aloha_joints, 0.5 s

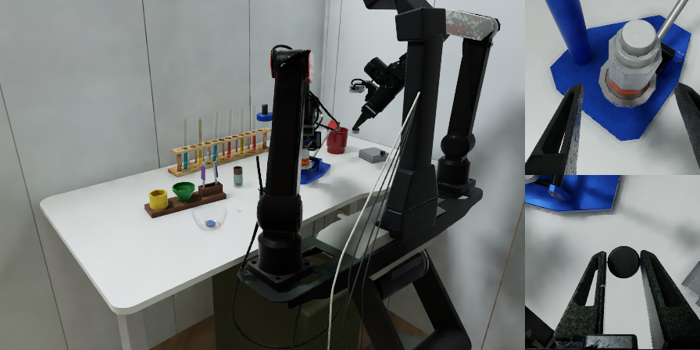R joints 12 85 -36 2 6 -12, 294 -243 155, 52 25 -82, 43 -90 0, 23. L joints -50 121 -47 -48 9 -1, 331 -35 121, 65 -58 -49, -67 -74 0, 63. Camera -496 756 501, 73 -57 -39, -61 -79 0
[-0.870, 2.107, -0.823, -0.834, 0.152, -0.022, 0.66, 0.214, 1.487, -0.632, 0.030, 0.113, -0.207, 0.24]

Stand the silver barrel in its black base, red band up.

[-0.878, 2.118, -0.841, -0.824, 0.153, -0.021, 0.67, 0.214, 1.487, -0.631, 0.030, 0.113, -0.207, 0.17]
